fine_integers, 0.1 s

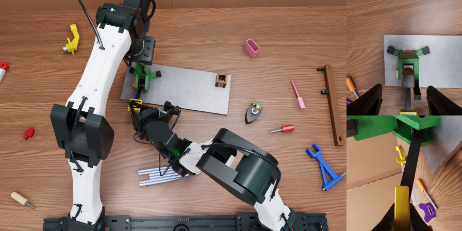R 345 143 82, 78 59 -22, -31 6 -95, 11. L 465 122 166, 22 -1 -98, -17 -99 -2, 48. Camera 27 32 912, 33 -1 -95, -2 -100 0
34517,14268,8155,-15171,10000,-4847,1079,46480,12189,16568,-31054,2691,-3487,4820

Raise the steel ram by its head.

34517,14268,8155,-15171,10000,-4847,0,46013,13408,18993,-31326,2204,-3367,4938
